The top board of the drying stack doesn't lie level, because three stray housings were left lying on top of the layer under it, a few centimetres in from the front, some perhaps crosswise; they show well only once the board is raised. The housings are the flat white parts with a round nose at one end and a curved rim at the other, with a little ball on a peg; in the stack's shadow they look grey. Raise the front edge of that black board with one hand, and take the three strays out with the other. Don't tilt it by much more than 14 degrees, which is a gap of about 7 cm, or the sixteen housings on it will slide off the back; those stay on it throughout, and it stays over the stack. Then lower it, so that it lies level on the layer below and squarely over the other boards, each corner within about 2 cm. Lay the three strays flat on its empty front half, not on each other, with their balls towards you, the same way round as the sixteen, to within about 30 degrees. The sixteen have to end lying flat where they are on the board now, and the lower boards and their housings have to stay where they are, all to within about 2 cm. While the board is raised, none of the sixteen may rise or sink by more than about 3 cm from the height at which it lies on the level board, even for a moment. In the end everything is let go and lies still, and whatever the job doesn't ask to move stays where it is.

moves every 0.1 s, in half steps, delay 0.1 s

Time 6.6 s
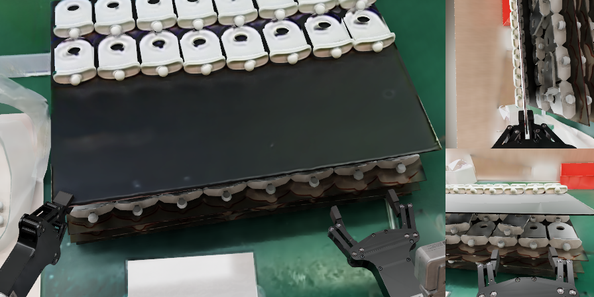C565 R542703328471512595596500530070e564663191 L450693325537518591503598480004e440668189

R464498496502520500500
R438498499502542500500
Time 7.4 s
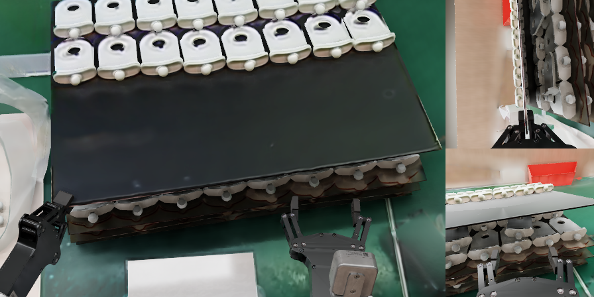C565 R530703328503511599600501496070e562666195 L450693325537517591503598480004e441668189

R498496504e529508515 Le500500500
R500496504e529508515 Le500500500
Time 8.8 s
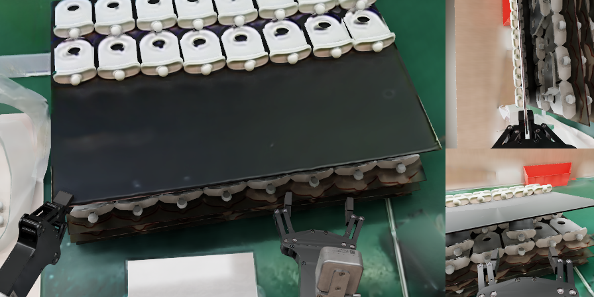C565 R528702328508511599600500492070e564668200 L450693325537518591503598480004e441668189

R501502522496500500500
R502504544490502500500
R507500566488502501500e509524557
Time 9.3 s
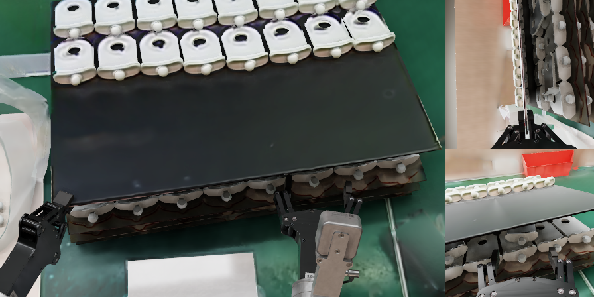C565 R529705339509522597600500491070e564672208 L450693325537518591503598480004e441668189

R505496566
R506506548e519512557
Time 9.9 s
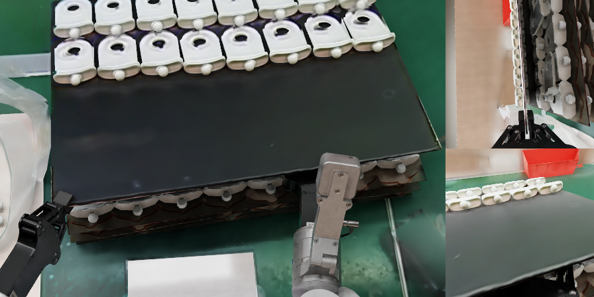C565 R529706351509522597600500491070e568675222 L450693325537518591503598480004e441668189

R504502506e515502515
hold
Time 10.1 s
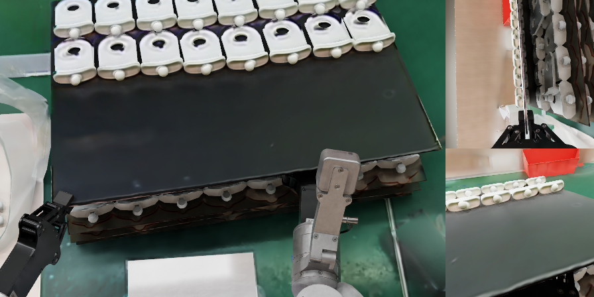C565 R530707352509522597600500490070e569675223 L450693325537518591503598480004e441668189

hold
R498500500500500500470
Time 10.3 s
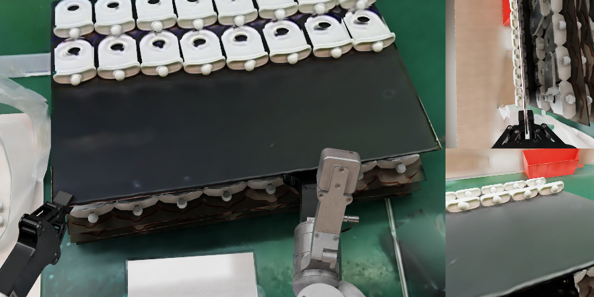C565 R530707352509522597600500490070e569675223 L450693325537518591503598480004e441668189

R498500500500500500470
R500500500500500500479
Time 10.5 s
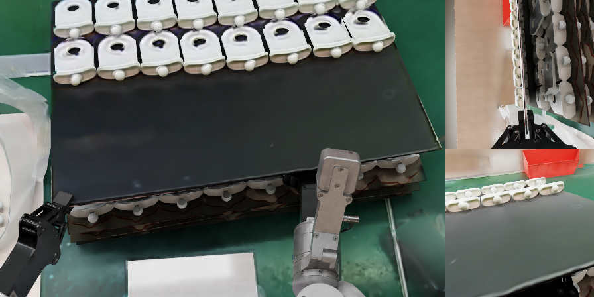C565 R530707352509522597600500491057e569675224 L450693325537518591503598480004e441668189

R500500500500500500485
R500500500500500500485
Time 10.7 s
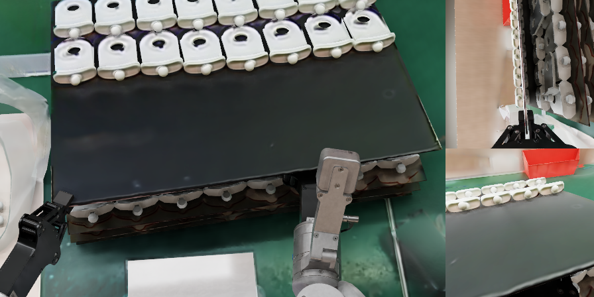C565 R530707352509522597600500491057e569675223 L450693325537518591503598480004e441668189

R500500500500500500485
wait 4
R500486498
R500470494
R508470460
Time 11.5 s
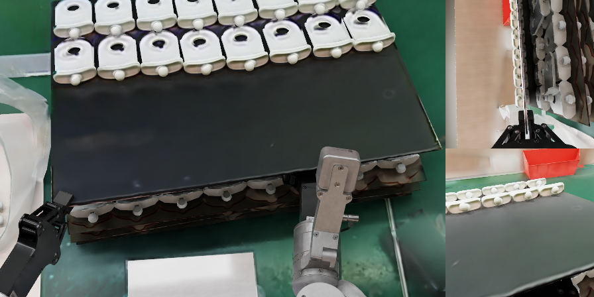C565 R530705352509523597600500491057e570675223 L450693325537518591503598480004e441668189

R513482429e552488452
R525496397498488500490e586472428
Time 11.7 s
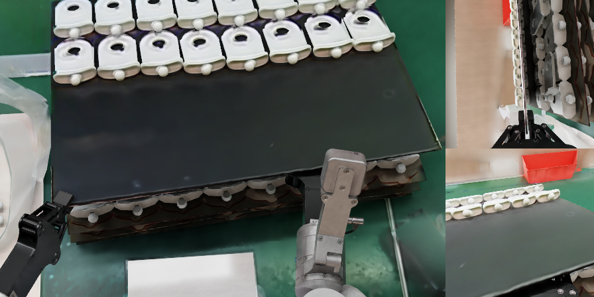C565 R531701345510522597599501490057e574674218 L450693325537518591503598480004e441668189

R532496385498476498490
R544502374496474498490
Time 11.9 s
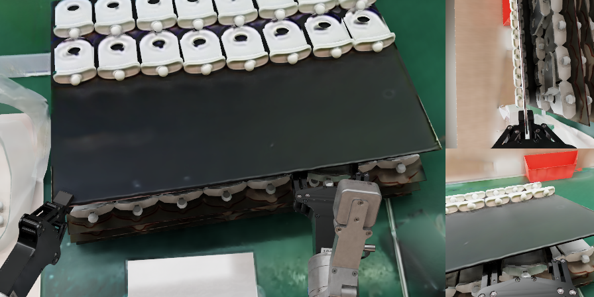C565 R533699335502521598600501498057e584670210 L450693325537518591503598480004e441668189

R546500374496474498490
R541462406490480498490
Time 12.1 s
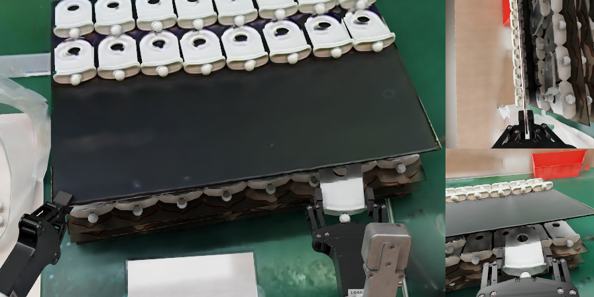C565 R538699323493521597600501507057e595663203 L450693325537518591503598480004e441668189

R531424435482484497490
R516410503480492497490e529472485
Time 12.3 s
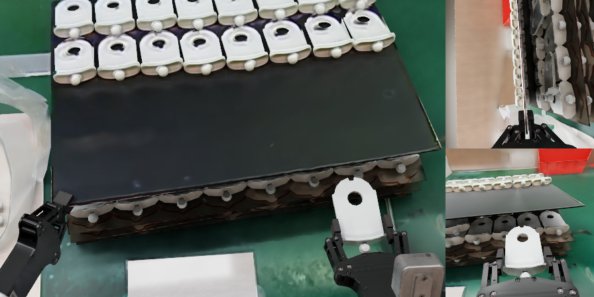C565 R541692317488528595599501512057e602656198 L450693325537518591503598480004e441668189

R507428552476496497490e483526523
R501456604482500501490
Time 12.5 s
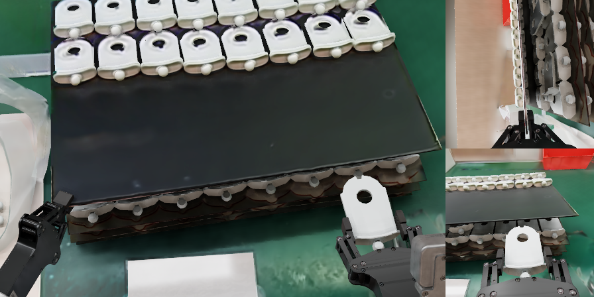C565 R542687320487539591599500515057e603657200 L450693325537518591503598480004e441668189

R496480630488500501490
R493496640486502499490
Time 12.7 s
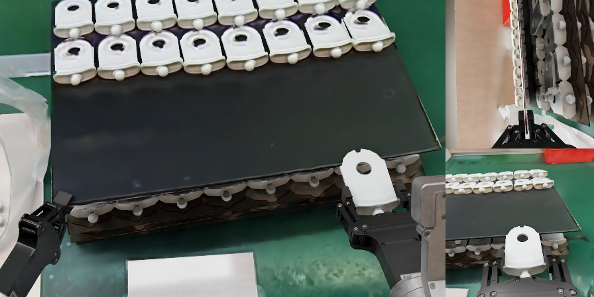C565 R541687331486546588599501515057e598664209 L450693325537518591503598480004e441668189

R493494640486502499490
R493496614492500502490
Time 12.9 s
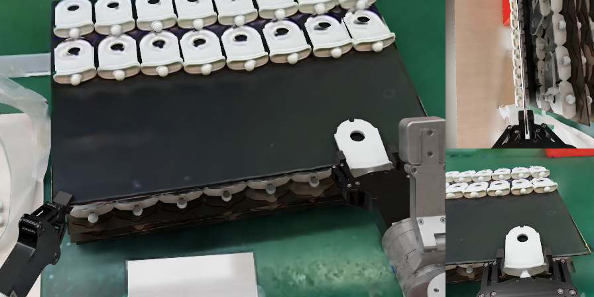C565 R541689344487552584599501515057e592669221 L450693325537518591503598480004e441668189

R496502586496500502490
R498518540e476508531
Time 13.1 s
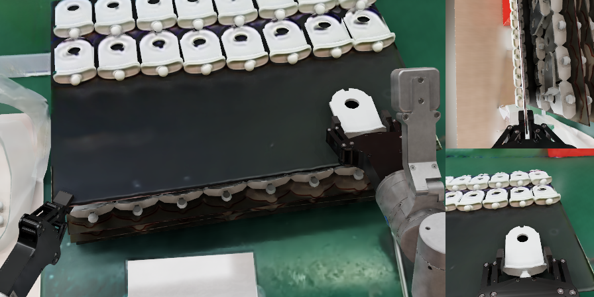C565 R540689351486553584599502515057e589671228 L450693325537518591503598480004e441668189

R499522512e486504501
R498518498
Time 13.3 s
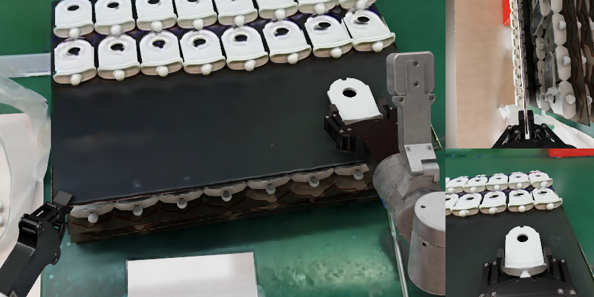C565 R540691355486553584599502515057e587672231 L450693325537518591503598480004e441668189

R500510496
hold
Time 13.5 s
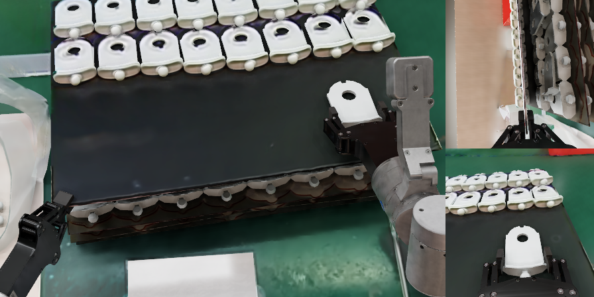C565 R540692355486553584599502515057e587672230 L450693325537518591503598480004e441668189

hold
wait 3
R498502498498500500515
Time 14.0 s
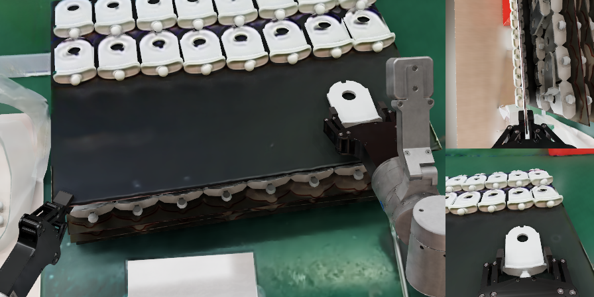C565 R540692355486553584599502515057e587672230 L450693325537518591503598480004e441668189

R498502498498500500515
R501482488500500500512
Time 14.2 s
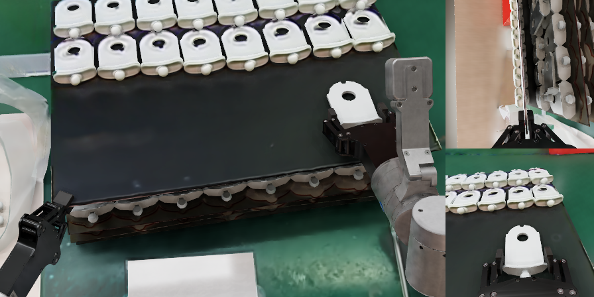C565 R540692354486554583599502515068e587672230 L450693325537518591503598480004e441668189

R505464476
R488466449510496502500
